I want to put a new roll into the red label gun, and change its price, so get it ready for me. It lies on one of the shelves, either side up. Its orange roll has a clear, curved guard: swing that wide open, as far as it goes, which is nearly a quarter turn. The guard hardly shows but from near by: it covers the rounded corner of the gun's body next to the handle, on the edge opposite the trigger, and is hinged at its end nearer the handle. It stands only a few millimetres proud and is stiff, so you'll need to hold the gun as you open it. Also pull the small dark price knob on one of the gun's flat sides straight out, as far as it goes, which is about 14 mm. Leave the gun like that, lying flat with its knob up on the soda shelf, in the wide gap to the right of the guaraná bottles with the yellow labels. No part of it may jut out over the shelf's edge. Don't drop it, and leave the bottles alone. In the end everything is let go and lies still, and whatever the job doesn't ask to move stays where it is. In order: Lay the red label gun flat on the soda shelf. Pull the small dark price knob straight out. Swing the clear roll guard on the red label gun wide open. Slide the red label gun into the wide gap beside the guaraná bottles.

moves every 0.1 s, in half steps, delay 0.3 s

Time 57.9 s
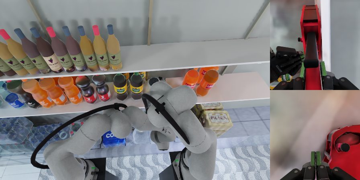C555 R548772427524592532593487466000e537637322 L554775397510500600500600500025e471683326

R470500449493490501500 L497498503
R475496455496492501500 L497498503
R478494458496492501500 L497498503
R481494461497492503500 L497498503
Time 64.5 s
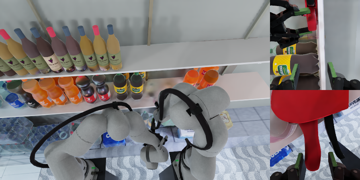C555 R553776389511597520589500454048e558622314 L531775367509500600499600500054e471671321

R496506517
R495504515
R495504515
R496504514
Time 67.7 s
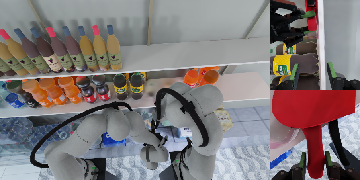C555 R553778392512597522589499455029e555624316 L531775367509500600499600500054e471671321

R501500499500500500471
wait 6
R501496504
R501492510500498500490
R501490528500492500490
R502490547500488500490
R501490567500484500490
R499492579500482500490
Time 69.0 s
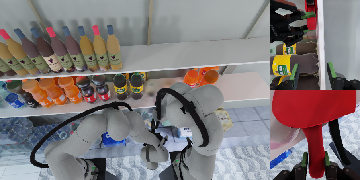C555 R554777392512597522590499456029e556624317 L531775367509500600499600500054e471671321

R499494585501482499490
R497498586500482497490
R495502566500486497490
R494506562497486497490
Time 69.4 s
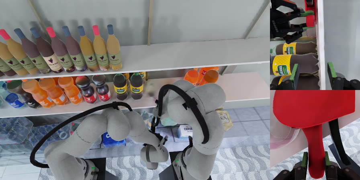C555 R555776400509597523593501463029e558625320 L531775367509500600499600500054e471671321

R493508558497488497490
R492508556497488497490
R492508545497492497490
R492510542497492497490e480520523
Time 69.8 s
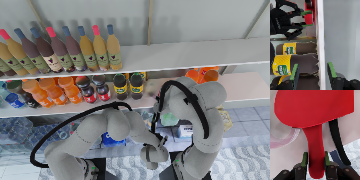C555 R556775407507597525595501469029e560626324 L531775367509500600499600500054e471671321

R491512538496492498490e476520521
R488512538496492498490
R486512535497494497490
R486514535497494497490
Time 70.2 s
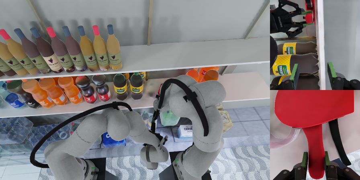C555 R557775411507597525596501472029e560627326 L531775367509500600499600500054e471671321

R486514535496494498490
R487514533496494498490
R487514528497496500490
R489512524
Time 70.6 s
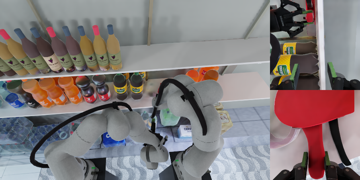C555 R557776414507597525597500474029e559628327 L531775367509500600499600500054e471671321

R488512519
R488510516
R488510516
R488510516
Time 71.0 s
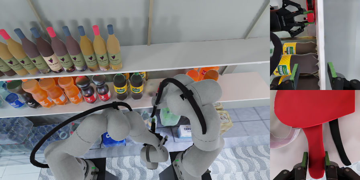C555 R557776415506597525597500475029e559629329 L531775367509500600499600500054e471671321

R489510515
R492508510
R497504506
hold
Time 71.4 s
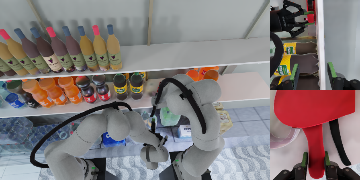C555 R555777417506597525597500476029e559629330 L531775367509500600499600500054e471671321

hold
R502502496
R502502496
R502502496499500499518
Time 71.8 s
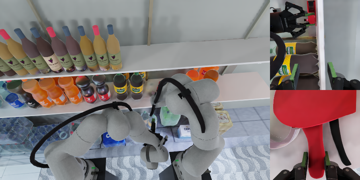C555 R555777418506597524597500476029e558630330 L531775367509500600499600500054e471671321

R502502496499500499518
R502502496499500499518
R501500499500500500511
hold
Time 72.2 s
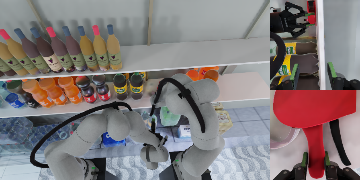C555 R555778417507597524597499476039e558630331 L531775367509500600499600500053e471671321

hold
hold
hold
hold
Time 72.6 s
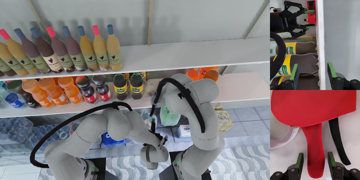C555 R555777418507597524597499476046e558629329 L531775367509500600499600500053e471671321

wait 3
R500480497
R499462493
R501444486
R500430476501498499500
R500418452506500497500e523448409
R499414436510502499500e532442395
R493438433507504502500
R489450432507504502500
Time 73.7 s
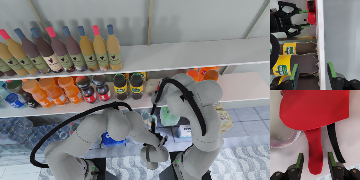C555 R556769419508596527597498478046e559626324 L531775367509500600499600500054e471671321

R492464434507504502500
R498450429514504501500
R496436418518502502500
R492424408523502501500e499476341
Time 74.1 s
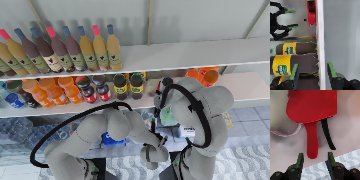C555 R557759413511594533597497478046e562621313 L531775367509500600499600500054e471671321

R490436420521502502500e490482358
R488442433520502501500e485488376
R488448448518502502500e484492393
R492456464517504501500e483496413
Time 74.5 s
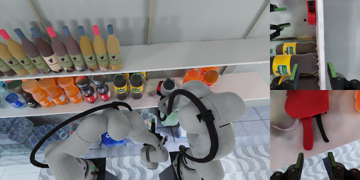C555 R558754407511593536597497478046e565617303 L531775367509500600499600500054e471671321

R497468473514502501500
R504484480510504499500
R508496482506504500500
R506502483
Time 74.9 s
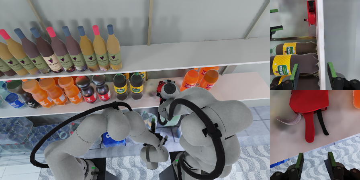C555 R555748403510591541598499478046e565616295 L531775367509500600499600500054e471671321

R504504483
R502504485
R501502489
R502500493
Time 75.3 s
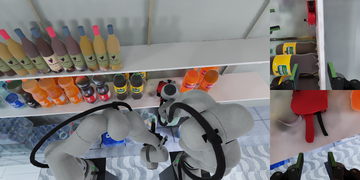C555 R556747402511590543597499477046e564616292 L531775367509500600499600500053e471671321

hold
hold
hold
hold
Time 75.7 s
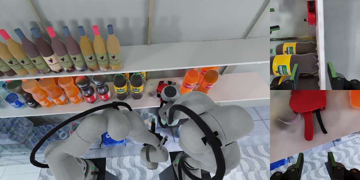C555 R556747400511589543597499476046e563616290 L531775367509500600499600500053e471671321

hold
hold
hold
hold
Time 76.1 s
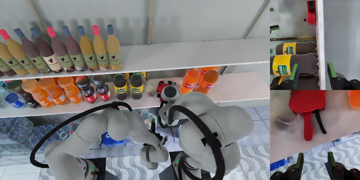C555 R557747400511589543597499476046e563616290 L531775367509500600499600500053e471671321

hold
hold
hold
hold
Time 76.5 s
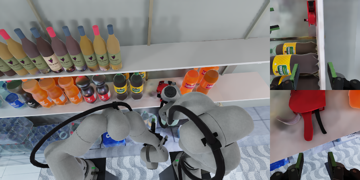C555 R557747400511589543597499476046e563616290 L531775367509500600499600500053e471671321

hold
hold
hold
hold
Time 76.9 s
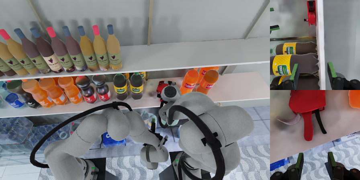C555 R557747400511589543597499476046e563616290 L531775367509500600499600500053e471671321

done
